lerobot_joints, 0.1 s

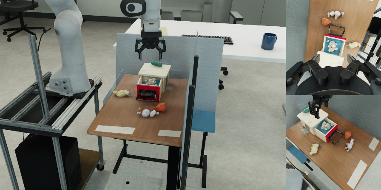R joints 17 -18 -4 -160 -2 142 47, 358 85 203, 0 0 -100, -97 -22 0, 85. Camera 600 -1222 738, -18 86 -48, 98 21 0
{"j1.pos": 17.1, "j2.pos": -18.5, "j3.pos": -4.0, "j4.pos": -160.3, "j5.pos": -2.0, "j6.pos": 142.0, "j7.pos": 47.0, "grip.pos": 100}

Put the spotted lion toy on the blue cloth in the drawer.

{"j1.pos": 17.2, "j2.pos": -17.8, "j3.pos": -4.0, "j4.pos": -159.9, "j5.pos": -1.9, "j6.pos": 142.1, "j7.pos": 46.9, "grip.pos": 100}
